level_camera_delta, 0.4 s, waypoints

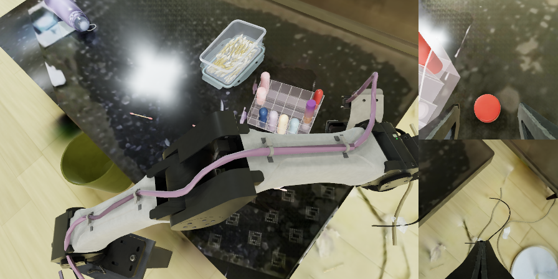R 412 346 182, 18 78 60, 98 -21 -2, 0. L 215 506 272, 7 60 80, 100 0 -9, 50. Camera 554, -14 88 45, 99 15 0

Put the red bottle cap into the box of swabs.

R500500500500500500500 L499526508498500502499
